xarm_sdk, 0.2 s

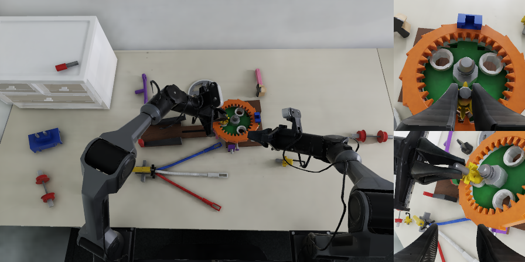R 307 -128 161, 34 81 -47, 27 -57 -78, 34. L 387 -35 127, 10 -70 -71, -99 -16 2, 12. Camera -11 4 989, 37 5 -93, 2 -100 -4
right.set_servo_cartesian([307.2, -127.9, 160.9, -121.2, -24.2, -9.0])
right.set_gripper_position(293)
left.set_servo_cartesian([386.7, -35.2, 126.7, 178.2, -45.1, -79.6])
left.set_gripper_position(103)

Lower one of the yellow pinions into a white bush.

right.set_servo_cartesian([307.2, -127.9, 160.8, -121.3, -24.3, -8.9])
right.set_gripper_position(302)
left.set_servo_cartesian([387.6, -33.2, 116.2, 177.7, -45.0, -79.2])
left.set_gripper_position(0)
